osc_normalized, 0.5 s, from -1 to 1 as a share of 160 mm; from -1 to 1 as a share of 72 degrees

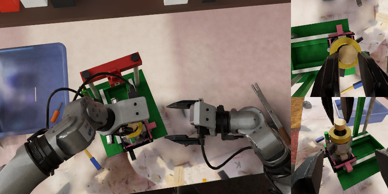R 250 -49 166, 16 93 -34, 99 -17 0, 65. L 254 44 161, 3 -47 -88, -99 -12 3, 24. Camera 107 22 899, 27 -3 -96, -9 -100 0

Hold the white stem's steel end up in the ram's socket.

[0.000, 0.000, 0.000, 0.000, 0.000, 0.000, -0.67, 0.003, 0.006, -0.045, 0.000, 0.000, 0.000, 1.00]
